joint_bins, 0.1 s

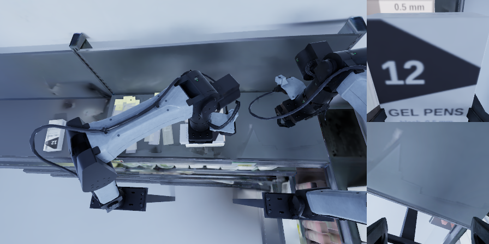R joints 9 86 78 -81 0 -16, 252 -271 165, 0 1 -100, 42 -91 0, 72. L joints -56 112 104 -82 0 33, 207 7 153, 0 0 -100, -100 -2 0, 61. Camera 11 -2 710, 38 11 -92, 4 -99 -10

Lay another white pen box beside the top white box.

128 128 128 128 128 128 191 130 130 128 128 128 130 77
